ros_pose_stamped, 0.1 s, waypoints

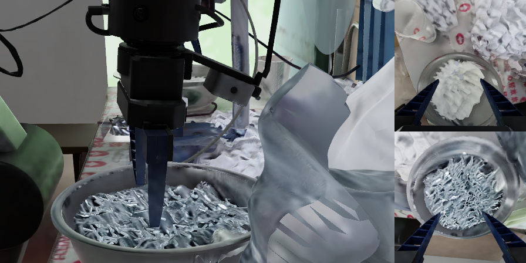R 230 -353 76, -7 -1 -100, 14 -99 0, 102. L 323 288 94, 30 -9 -95, -28 -96 0, 102. Camera 248 -945 324, 6 95 -29, 100 -7 -2
right_pose: {position: {x: 0.2301, y: -0.3534, z: 0.0762}, orientation: {x: 0.997, y: 0.072, z: -0.033, w: 0.001}}
right_gripper: {position: 0.1022}
left_pose: {position: {x: 0.3230, y: 0.2878, z: 0.0944}, orientation: {x: 0.978, y: -0.140, z: 0.155, w: 0.023}}
left_gripper: {position: 0.1022}

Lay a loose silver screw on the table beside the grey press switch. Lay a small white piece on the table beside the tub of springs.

right_pose: {position: {x: 0.2220, y: -0.3390, z: 0.0728}, orientation: {x: 0.995, y: 0.096, z: 0.042, w: -0.006}}
right_gripper: {position: 0.0279}
left_pose: {position: {x: 0.3206, y: 0.2842, z: 0.0764}, orientation: {x: 0.988, y: -0.011, z: 0.156, w: 0.001}}
left_gripper: {position: 0.0297}
